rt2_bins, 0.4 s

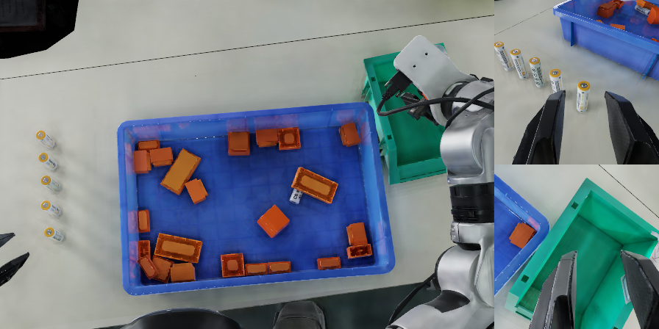R 375 -298 126, 53 19 -83, 63 -74 23, 31. L 213 256 86, 55 -77 -33, -81 -58 0, 29. Camera 75 -42 932, 26 -2 -97, -9 -100 0

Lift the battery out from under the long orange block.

0 121 151 127 100 140 175 154 128 128 128 128 128 128 162
